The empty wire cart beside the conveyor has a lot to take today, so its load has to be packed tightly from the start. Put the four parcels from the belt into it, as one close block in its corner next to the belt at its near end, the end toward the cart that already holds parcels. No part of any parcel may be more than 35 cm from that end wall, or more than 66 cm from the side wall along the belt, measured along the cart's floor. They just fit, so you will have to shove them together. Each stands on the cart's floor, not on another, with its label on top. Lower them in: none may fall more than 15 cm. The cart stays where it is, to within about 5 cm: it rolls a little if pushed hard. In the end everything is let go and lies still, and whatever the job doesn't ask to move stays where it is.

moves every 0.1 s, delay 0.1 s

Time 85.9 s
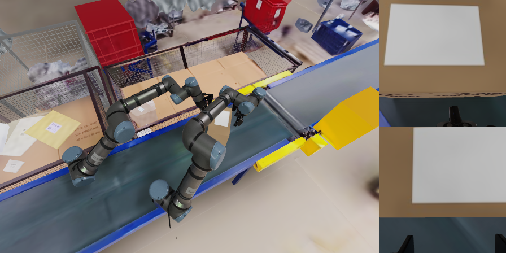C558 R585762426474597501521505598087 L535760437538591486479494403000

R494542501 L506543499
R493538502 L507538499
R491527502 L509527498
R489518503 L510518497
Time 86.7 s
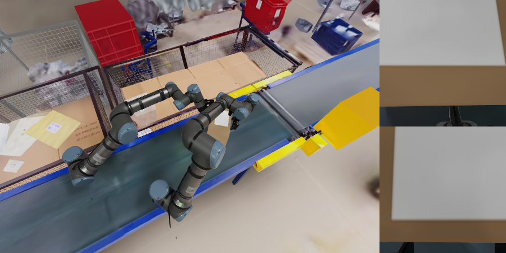C558 R581775427474597501521505598087 L539772436538592486479493402000

R492477503 L507476497
R494469503 L506467496
R495469503 L505468497
R495473503 L504472497
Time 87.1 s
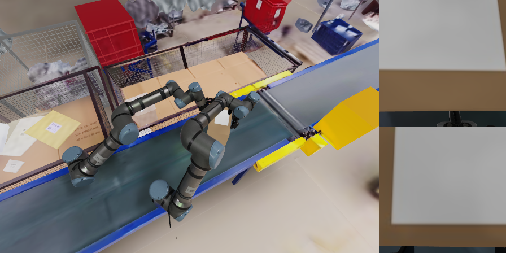C558 R580772427474597500521505598087 L540769436537592486479493402000

R495481502 L504480497
R495488502 L504487497
R495493502 L504492496
R495496503 L504495496
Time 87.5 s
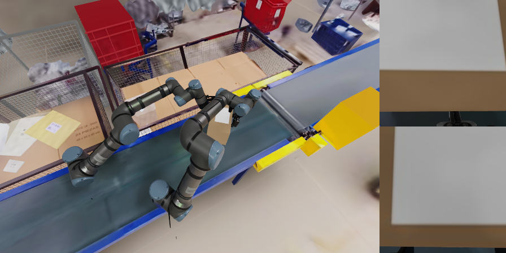C558 R580766427475597501521505598087 L540763436537592486479493402000

R495497503 L504497497
R495498503 L504498497
R495498503 L504498497
R495499503 L504498497
R495499502 L503498497
R492499504 L499498498
R488498506 L495497499
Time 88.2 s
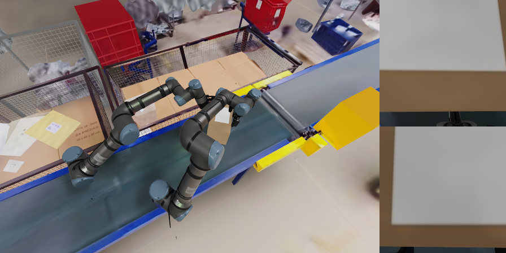C558 R580765427475597501521505598087 L540762436536592486479493402000

R477498512500498501500 L484496504501499500500
R467497517 L475491510
R452497527501496502500 L459490517501497501500
R440496534501495502500 L447489524501496502500
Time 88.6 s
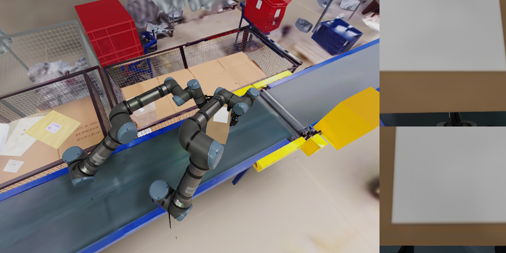C558 R576765429475597500520505598087 L536763437536592486480493402000

R427495543501494503500 L434489531501495503500
R418494549501493503500 L425488536500494504500
R412493554501492503500 L419488539500493505500
R408493557501492503500 L416488542500493505500
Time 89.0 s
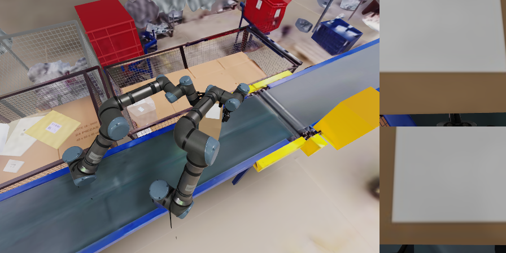C558 R561764438473596499516505599087 L520762444533594488485492401000

R407493558501491503500 L415489543500492505500
R406493558501491503500 L414489544500492505500
R406493559500492503500 L415490545500493505500
R407493560500492502500 L416490547500493505500
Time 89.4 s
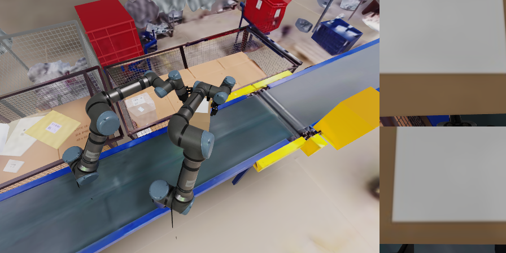C558 R540762451472596498509505599087 L499760455528595489492491401000

R408495563500493502500 L418492550500494505500
R410498564500494501500 L419493553499495505500
R412500566500495500500 L422495558500496505500
R413501568500496500500 L423496561500497505500
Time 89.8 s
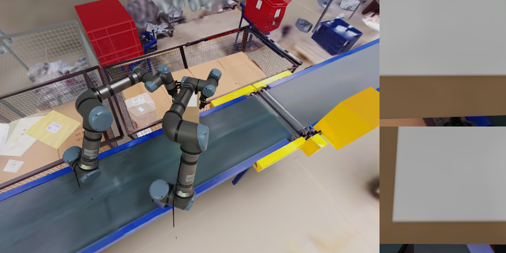C558 R519761466472596496503505600087 L478759467524597490498490400000

R415503570500497499500 L425498564500498505500
R416504571500497499500 L426498566500499505500
R416504571500497498500 L427499567500499505500
R417504572500498498500 L428498568500499505500
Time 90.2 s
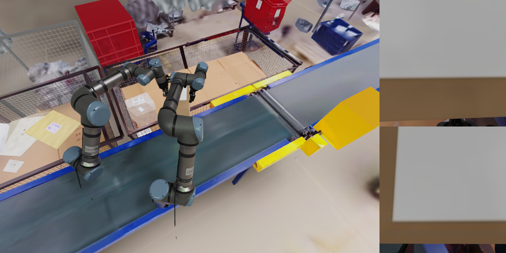C558 R500761482473596496501505600087 L459759482519598490500490401000

R417505572500498498500 L429500569500499505500
R417505572499498498500 L430502569500499505500
R422510568500497498500 L434508565499499504500
R427515564500496498500 L439513560499498504500
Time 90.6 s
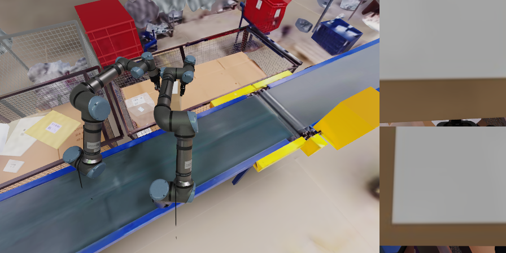C558 R482762499475597495499505600087 L440759498514599490502490401000

R438528556500495498500 L451526550499497503500
R448540549500494499500 L461537541498495502500
R463557539500492499500 L477554528498493501500
R476571530500490500500 L490567519497492500500
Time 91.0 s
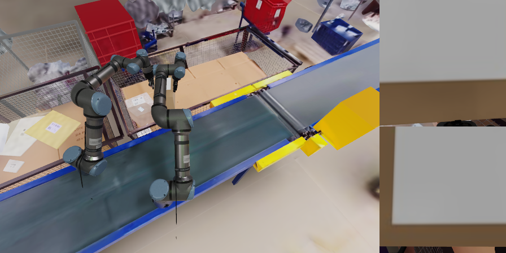C558 R468767513478597495496505600087 L426765511511599489505489401000

R487584522500489500500 L502581508497490499500
R495592518500487500500 L510590501497489498500
R500598514500487500500 L516595497497488498500
R503601512499486501500 L519598494496487498500
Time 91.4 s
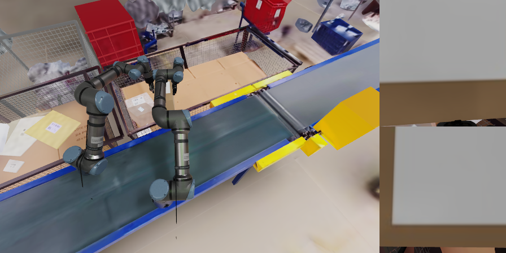C558 R465786519479598493488505599087 L424783514511599487513486402000

R505603509499486501500 L522598492497487497500
R507603507499486501500 L524598490497487497500
R508601503500485501500 L526596486498486496500
R509600499500485502500 L527595481498485496500
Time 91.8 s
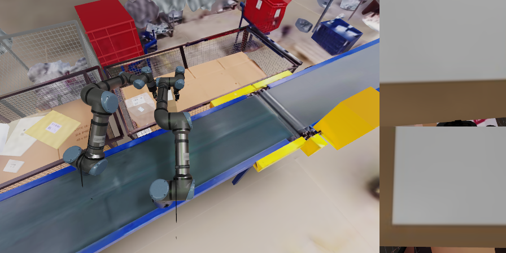C558 R468810522480598490477505597087 L428807512514598486524483404000

R507596493499484502500 L526590475499485496500
R505592487499484503500 L524585470500485496500
R496584480498485503500 L515576465501486497500
R487576475498487503500 L506568463502487497500
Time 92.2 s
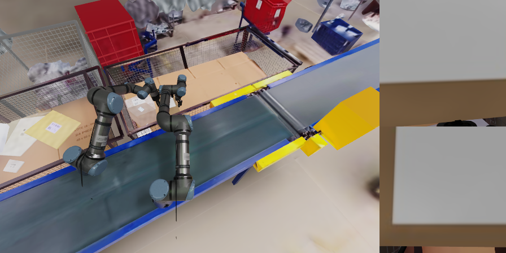C558 R471832521481597488464504593087 L432830506517597486536480409000

R472565470499490502500 L490557462502490499500
R460556467499492502500 L475549463502493500500
R446546465499495501500 L460541464502496502500
R436536465500496501500 L449535466502498502500
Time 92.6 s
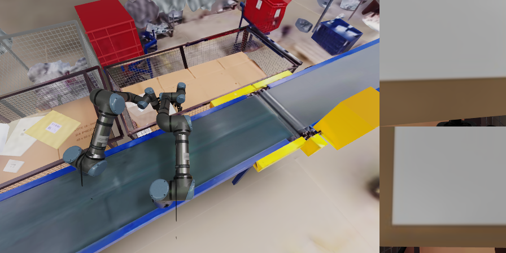C558 R468850515481597485456505590087 L430846496519598488544481412000

R431532465 L443530469502499503500
R430529465 L441525471503500503500
R434526468 L445522474502500502500
R439523470 L449519477502500502500
